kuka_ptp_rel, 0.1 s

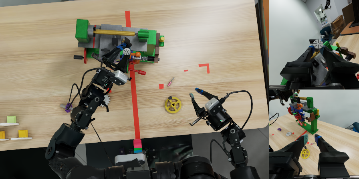R joints -44 50 14 101 35 31 16, 251 -215 224, 80 54 -26, 56 -83 -2, 19. L joints -26 -27 40 89 -2 -3 -7, 412 7 325, 76 -64 12, -47 -67 -57, 14. Camera 175 0 1470, 8 -1 -100, -9 -100 0

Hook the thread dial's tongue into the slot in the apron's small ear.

R: GRIP(19.3)
L: PTP_REL {A1 1.11, A2 1.82, A3 -0.16, A4 0.17, A5 1.17, A6 -0.04, A7 0.74}
L: GRIP(0.0)
